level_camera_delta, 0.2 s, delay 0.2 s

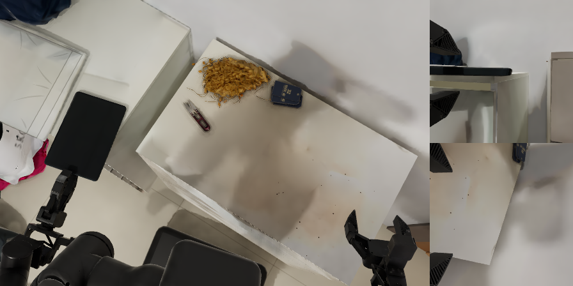R 414 1087 75, 13 58 81, 99 -3 -14, 103. L -443 1248 197, 32 1 95, 0 100 -1, 52. Camera 1200, 0 97 23, 100 0 0

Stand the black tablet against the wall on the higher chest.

L507498524501500500493
